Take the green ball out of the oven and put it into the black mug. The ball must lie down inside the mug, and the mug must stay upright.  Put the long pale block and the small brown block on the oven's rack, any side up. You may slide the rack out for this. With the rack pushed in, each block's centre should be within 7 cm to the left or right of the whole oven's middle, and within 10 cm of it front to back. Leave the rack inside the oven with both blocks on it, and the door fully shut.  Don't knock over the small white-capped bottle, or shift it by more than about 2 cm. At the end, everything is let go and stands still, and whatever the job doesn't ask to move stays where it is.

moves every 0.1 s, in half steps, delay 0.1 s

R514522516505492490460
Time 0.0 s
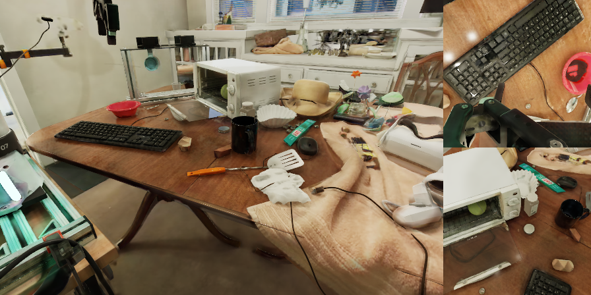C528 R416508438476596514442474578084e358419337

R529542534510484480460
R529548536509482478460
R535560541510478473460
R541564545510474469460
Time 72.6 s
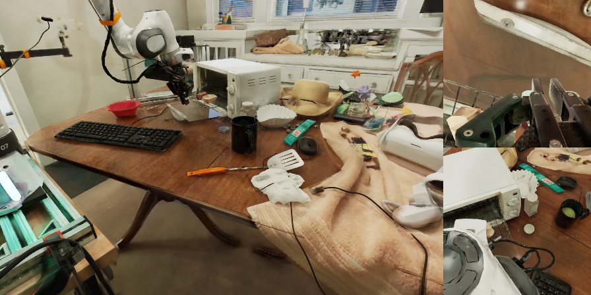C528 R460573491517596520419502559003e398436408

R530514526506502500500
R553506543510502499500
R572504556511500496500
R587504563513500495500
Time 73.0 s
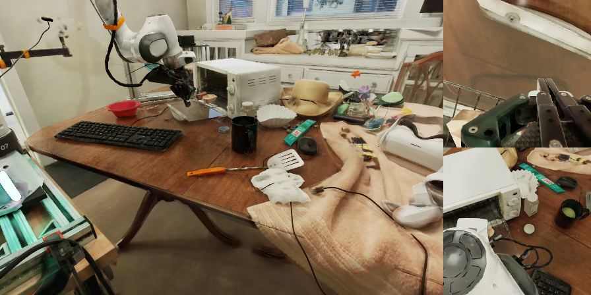C528 R465574493519596522420502560000e401439410

R595506567513498495500
R574504555511498496500
R572504556511498496500
R567502553509498497500
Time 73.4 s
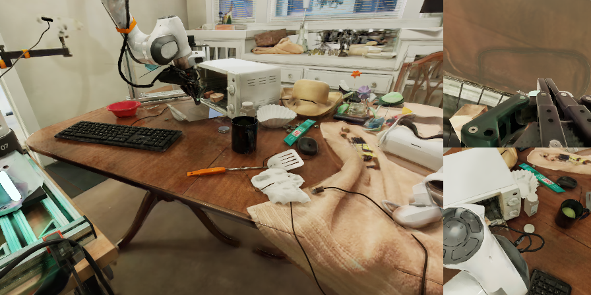C528 R475574499521594525420502560000e405444412

R564500552509498497500
R551500544510498499500
R545500539508498499500
R540498537508496499500
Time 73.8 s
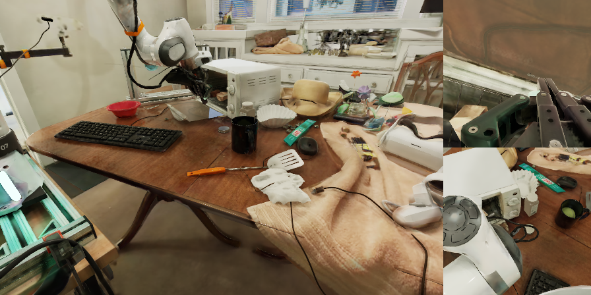C528 R481575503523593527421502561000e408447414

R540498535508496499500
R537498534508498499500
R534496531506498500500
R531496529506498500500
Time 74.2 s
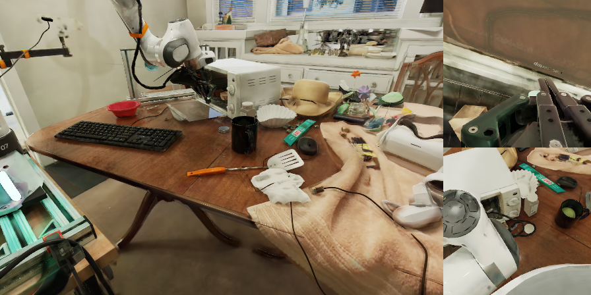C528 R485575506524593529420502560000e410450415

R531496529506498500500
R531496528506498500500
R526496525507498502500
R522496520505496502500
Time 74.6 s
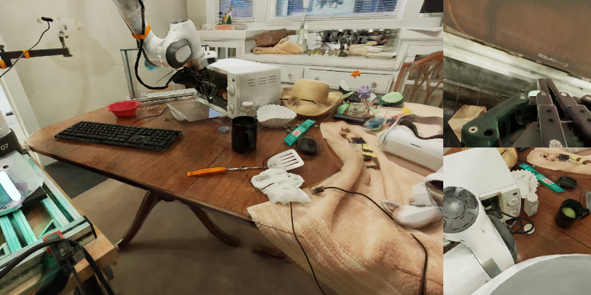C528 R487575508525592530421502561000e411452416

R517496518505496502500
R514496516
R512496515
R512496515
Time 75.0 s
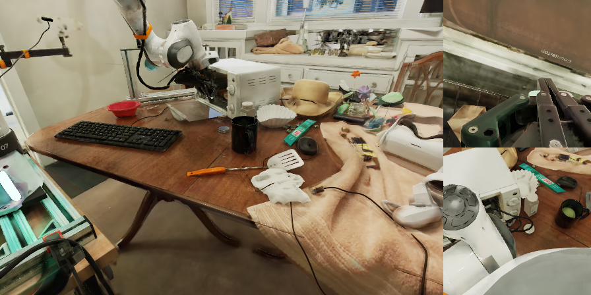C528 R488575508525592530420502560000e412452416

R511496513
R512494511
R512492511
R511490509
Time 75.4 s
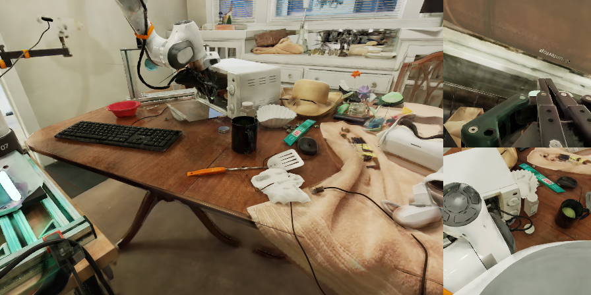C528 R488576509523592531420500559000e413453416

R487482494
R463474479
R437466465
R436466463
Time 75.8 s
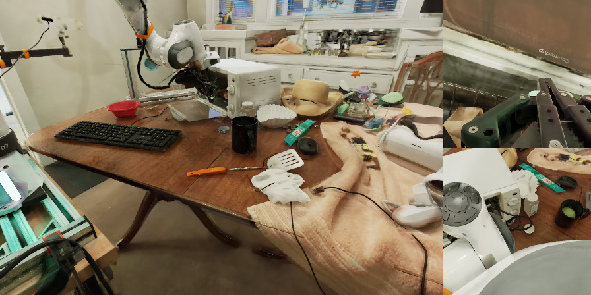C528 R487575509524592533419500559000e412451415

R411468457503504501500
R393474454504506505500
R377480451504508507500
R397486453502508506500
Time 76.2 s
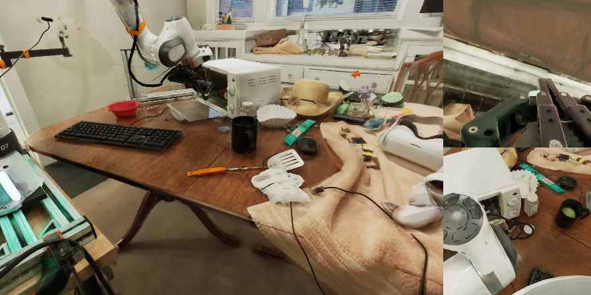C528 R478571508523591535419498559000e408447413

R395488454503510508500
R392490457504512507500
R383490460507512508500
R400492462504510507500
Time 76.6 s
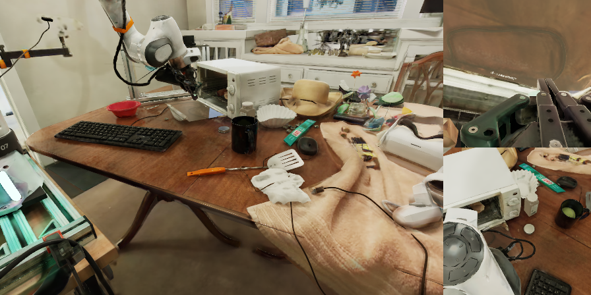C528 R468571507522590537421495561000e404443412

R398490461505510509500
R395488460507512508500
R387488461507514508500
R404490461504512507500
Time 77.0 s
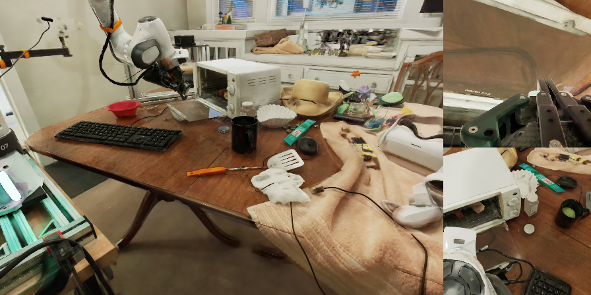C528 R454570507520589540423489563000e400440411

R400490461504510507500
R398490461507512508500
R389490460508512510500
R410490459504510507500
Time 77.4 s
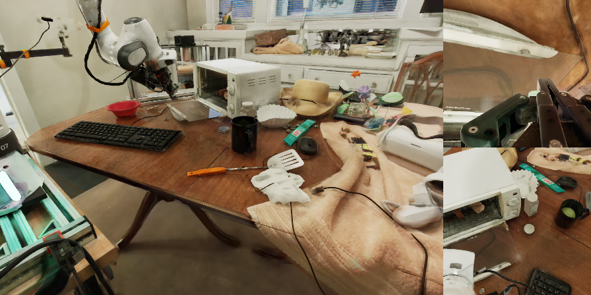C528 R442570507519588543426484565000e396438410

R421498462504510505500
R431506465504510505500
R441526470504508505500
R448542473501508504500
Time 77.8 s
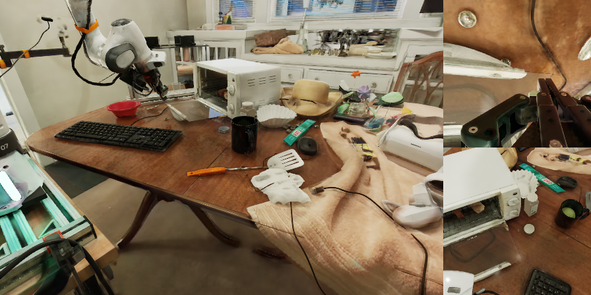C528 R432571507518587546427480566000e394437411

R468558479501506502500
R481564483499506503500
R488560489501506502500
R497546497
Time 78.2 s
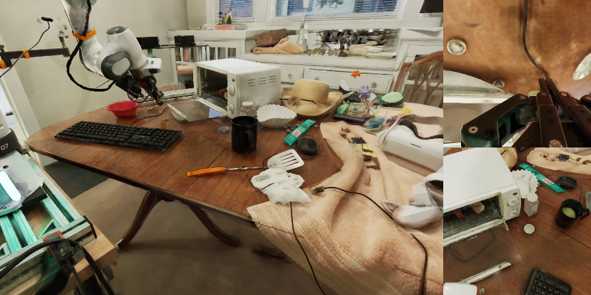C528 R429578506518587545428480567000e395440414

R505534502
R503522501
R504514501
R504508499
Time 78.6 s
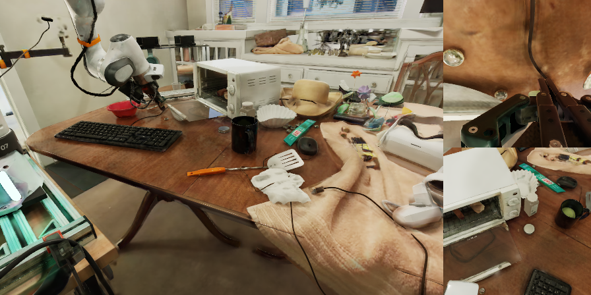C528 R431582508518587545429480568000e397444417

R504506499
R504508499
R503510497
R503510497
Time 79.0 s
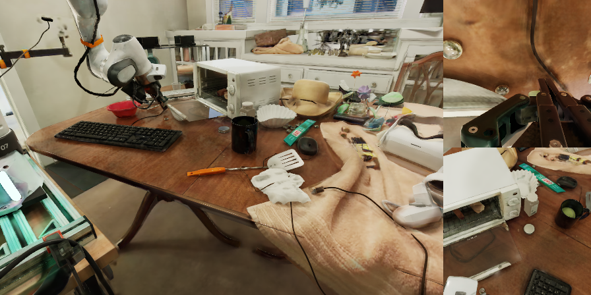C528 R433582509519587546430479568000e398445417

R502506495
R502504495
R500502494
R500500494
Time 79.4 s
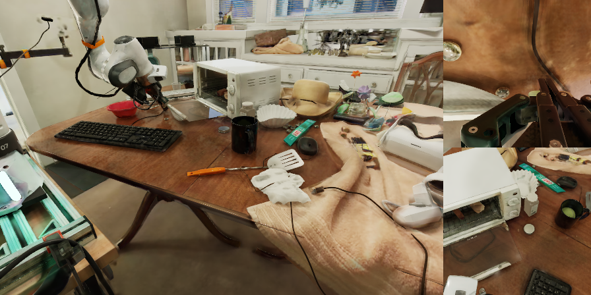C528 R433583510518587546430479568000e398446418

R500500494
R500500494
R500500494
R500498494
R500498494
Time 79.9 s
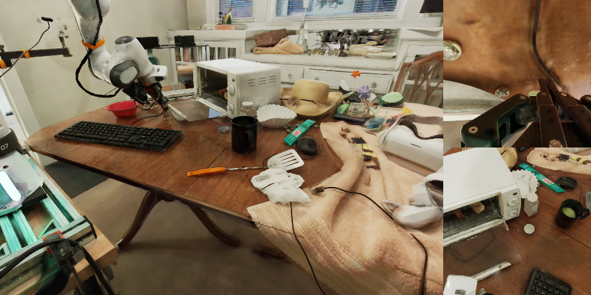C528 R433583510518587546429479567000e399446418

R500498494
R500498494
R510468499495500498500
R519438506494500494500
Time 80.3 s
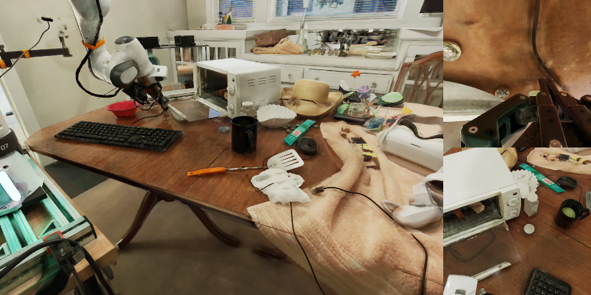C528 R433583509518587545430479568000e397445417

R526408514493500492500
R534380526494502489500
R548364536498504488500
R562360544502506487500
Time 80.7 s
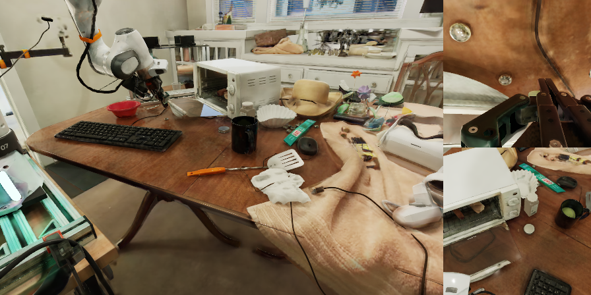C528 R435575509520590539428487568000e390440415

R573368551506506485500
R578384554505504484500
R580406555504502482500
R578422555502502482500
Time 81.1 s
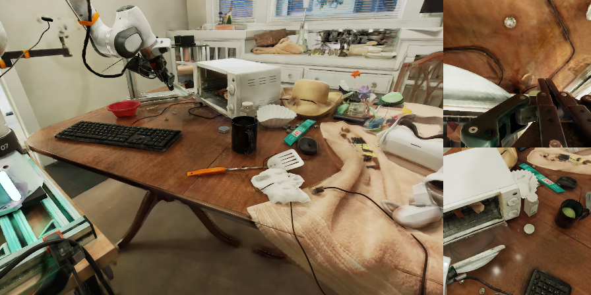C528 R444559514526588540428490569000e383436412

R578438555500502483500
R575452559500500483500
R559468554499500485500
R550480553500500487500
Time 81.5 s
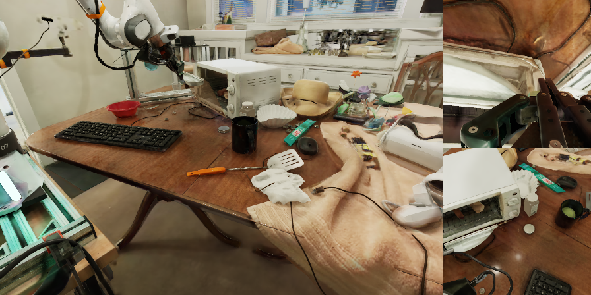C528 R457548520533585540428496570000e382437413

R542488549501500489500
R537492546501500489500
R534494543501498491500
R523496536500498494500
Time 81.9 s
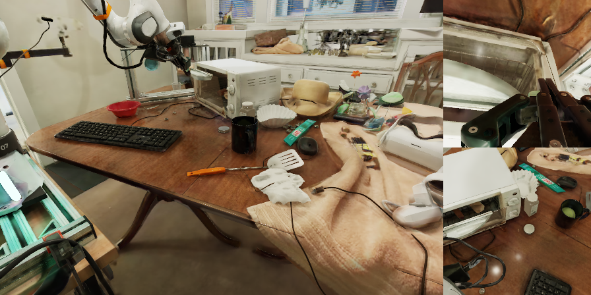C528 R463547523537584540429498570000e383439416

R518498534
R516500533501498496500
R515502531
R517502530
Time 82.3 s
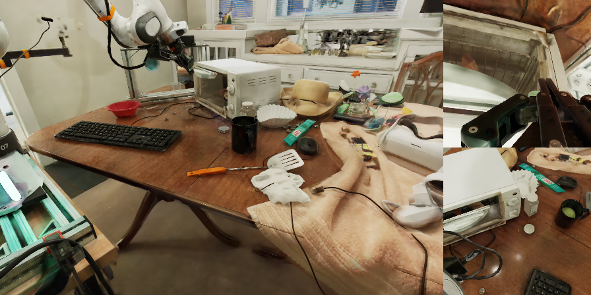C528 R466546526538583540429499570000e384441418

R517502530
R514504529
R509504526
R502504525
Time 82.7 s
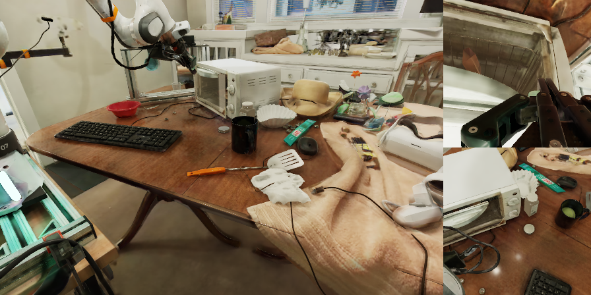C528 R468546527539583540429500570000e384442419

R502504523
R502504523
R502504523
R502504523
R502504523
R502504523
R477502508
R451502494
R445502489
